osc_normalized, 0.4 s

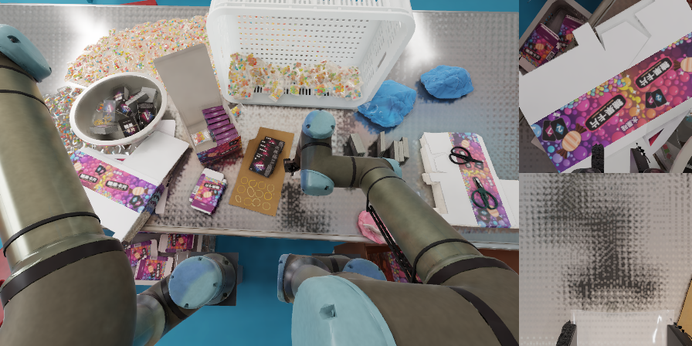R 352 -95 61, 0 0 -100, -5 100 0, 62. L 291 575 339, 0 0 -100, 81 59 0, 20. Camera 34 38 852, 37 2 -93, 1 -100 -2

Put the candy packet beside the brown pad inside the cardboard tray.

[0.002, 0.004, 0.134, 0.000, 0.000, 0.000, -0.23, 0.000, 0.000, 0.000, 0.000, 0.000, 0.000, 0.56]
